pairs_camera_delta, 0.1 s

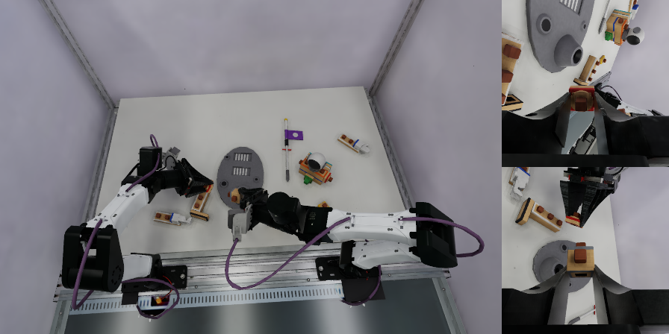R -31 86 853, -84 -24 50, 5 -93 -36, 31. L -143 55 946, 74 -7 67, 47 -66 -59, 31. Camera 974, -1 -51 -86

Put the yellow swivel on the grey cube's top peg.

R: grip=-31 | L: position x=-31 y=-10 z=+22 rotation rx=+8.3 ry=-13.4 rz=+7.2 grip=-31
